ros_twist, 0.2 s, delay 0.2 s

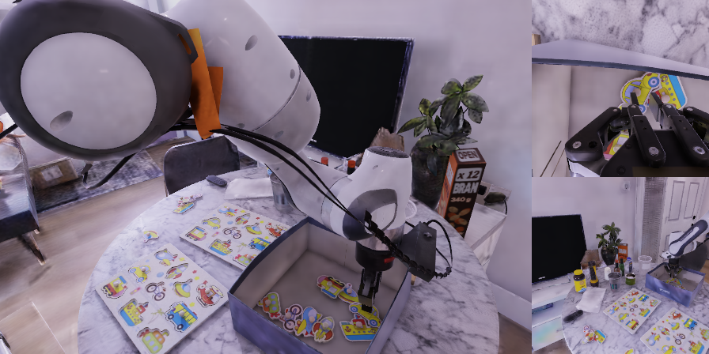R 602 -288 41, -6 -4 -100, -98 -18 7, 22. Camera 147 -421 599, 66 58 -48, 64 -77 -6

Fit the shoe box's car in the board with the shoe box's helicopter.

twist: {linear: {x: -0.012, y: 0.003, z: -0.012}, angular: {x: 0.00, y: 0.00, z: 0.00}}
gripper: {position: 0.023}
